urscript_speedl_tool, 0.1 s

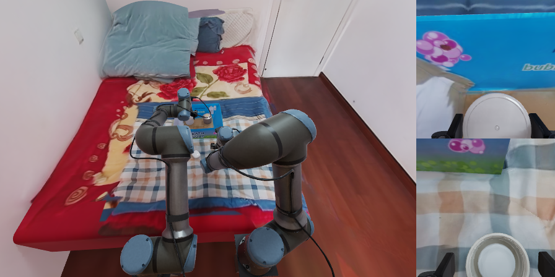R 61 930 695, -1 92 39, 100 0 3, 88. L -175 916 980, -1 95 31, 100 0 3, 71. Camera 987, -2 76 65, 100 3 0

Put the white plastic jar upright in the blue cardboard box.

speedl(in_tool([0.008, 0.000, -0.017, 0.00, -0.03, 0.02]), a=5) # right
rq_move(116) # right
speedl(in_tool([0.045, -0.004, -0.166, 0.00, 0.00, 0.00]), a=5) # left
rq_move(21) # left
